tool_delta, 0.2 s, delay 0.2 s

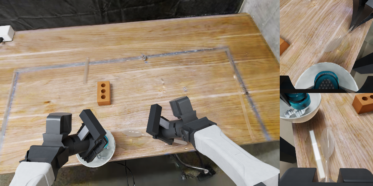R 62 721 218, -69 71 14, 20 0 98, 6. L -146 678 178, 54 73 42, 61 1 -80, 47. Camera 753, 0 87 49, 100 0 0

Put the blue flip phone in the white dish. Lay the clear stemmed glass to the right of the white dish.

R496497512502502497494 L494501506502499499493
